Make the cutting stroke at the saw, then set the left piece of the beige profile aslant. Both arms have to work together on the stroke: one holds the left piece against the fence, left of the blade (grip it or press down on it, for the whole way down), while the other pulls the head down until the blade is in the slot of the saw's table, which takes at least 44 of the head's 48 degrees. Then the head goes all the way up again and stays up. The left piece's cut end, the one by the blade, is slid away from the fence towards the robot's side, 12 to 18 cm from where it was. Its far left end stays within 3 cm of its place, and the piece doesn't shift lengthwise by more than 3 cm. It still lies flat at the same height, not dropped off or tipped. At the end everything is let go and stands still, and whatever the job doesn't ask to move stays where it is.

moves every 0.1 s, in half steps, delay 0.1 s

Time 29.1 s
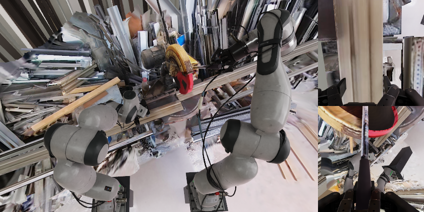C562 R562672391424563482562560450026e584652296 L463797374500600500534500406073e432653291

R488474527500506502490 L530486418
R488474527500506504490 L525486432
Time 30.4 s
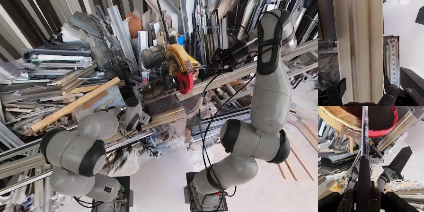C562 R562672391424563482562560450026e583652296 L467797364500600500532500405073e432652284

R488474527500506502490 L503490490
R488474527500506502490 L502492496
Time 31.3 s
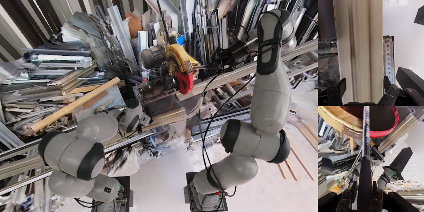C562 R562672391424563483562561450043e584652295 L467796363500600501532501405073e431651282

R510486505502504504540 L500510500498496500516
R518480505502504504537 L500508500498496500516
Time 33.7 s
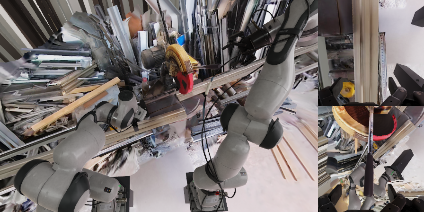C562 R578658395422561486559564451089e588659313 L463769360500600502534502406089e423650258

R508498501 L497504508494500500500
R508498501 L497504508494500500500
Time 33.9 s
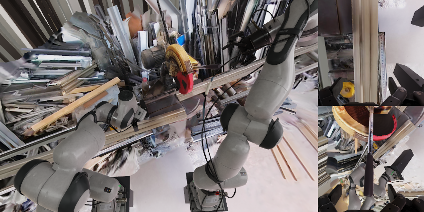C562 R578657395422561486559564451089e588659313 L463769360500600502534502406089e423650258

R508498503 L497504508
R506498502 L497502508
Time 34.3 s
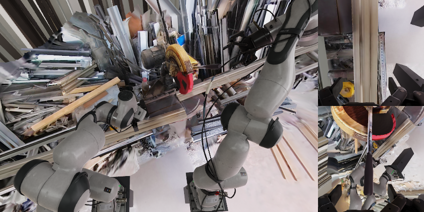C562 R579657395422561485559563449089e589660314 L463769360500600502534502406089e423650258

L499502508
L499502508
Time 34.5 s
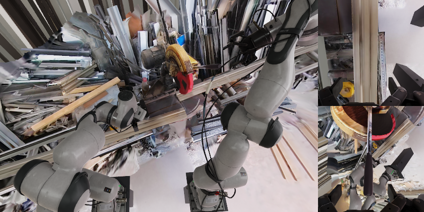C562 R579657395422561485559563449089e589660315 L463769360500600502534502406089e423650258

L499502508
L499502510
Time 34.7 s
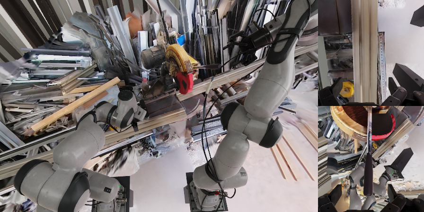C562 R579657395422561485559563449089e589660315 L463769360500600501534501406089e423650259

L499504510
L500504506
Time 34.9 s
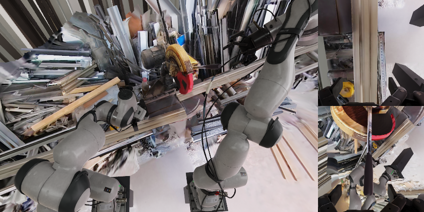C562 R579657395422561485559563449089e589660315 L463769361500600501534501406089e424650260

L500504504
hold
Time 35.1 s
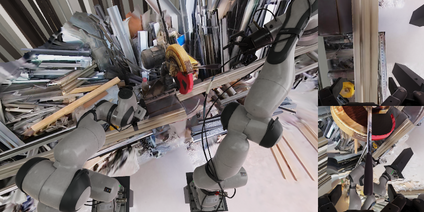C562 R579657395422561485559563449089e589660315 L463770361500600500534500406089e424650260

hold
hold
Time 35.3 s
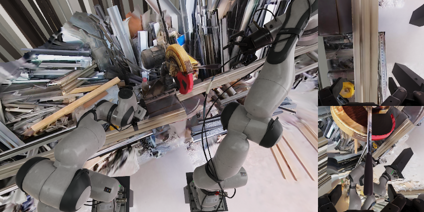C562 R579657395422561485559563449089e589660315 L463770361500600500534500406089e424650260

hold
hold
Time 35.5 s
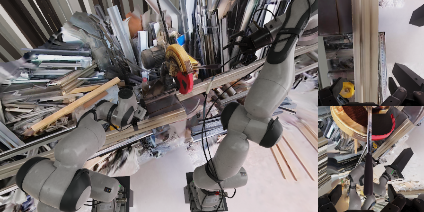C562 R579657395422561485559563449089e589660315 L463770361500600500534500406089e424650261

hold
hold
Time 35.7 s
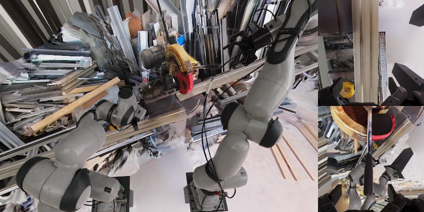C562 R579657395422561485559563449089e589660315 L463770361500600500534500406089e424650261

hold
hold
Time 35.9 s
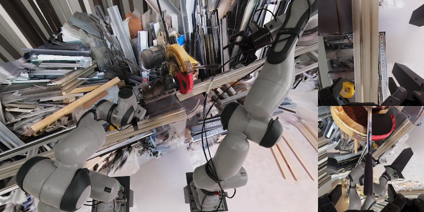C562 R579657395422561485559563449089e589660315 L463770361500600500534500406089e424650261

hold
hold
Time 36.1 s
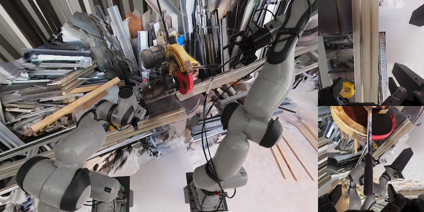C562 R579657395422561485559563449089e589660315 L463770361500600500534500406089e424650261

hold
hold
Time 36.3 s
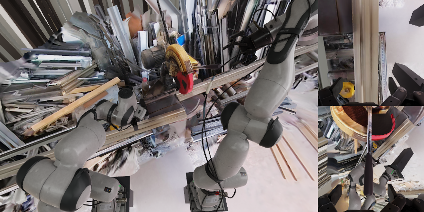C562 R579657395422561485559563449089e589660315 L463770361500600500534500406089e424650261

done
